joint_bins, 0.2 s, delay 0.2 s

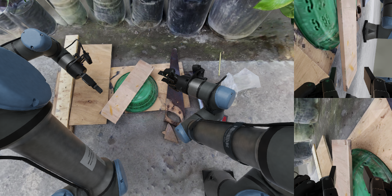R joints -57 -118 -137 43 103 79, 515 -41 123, 56 65 -51, -32 -40 -86, 45. L joints -63 -125 -89 -121 69 80, 444 272 109, -59 -71 -38, -24 -30 92, 44. Camera 211 31 704, 31 1 -95, 0 -100 -1

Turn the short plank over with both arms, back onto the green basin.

128 129 127 129 127 128 129 128 128 129 128 128 128 128
